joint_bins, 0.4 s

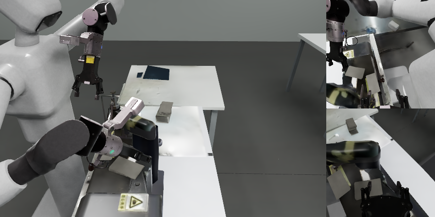R joints 7 59 2 -121 25 58 59, 389 -202 249, 37 58 -72, 84 -54 -1, 71. L joints -124 38 93 -126 -105 56 -22, 192 -51 373, -11 -51 -85, -98 17 3, 70. Camera 506 -770 790, -6 84 -54, 100 7 0

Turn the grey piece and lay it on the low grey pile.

151 142 96 124 134 124 134 255 120 173 135 121 165 117 76 255
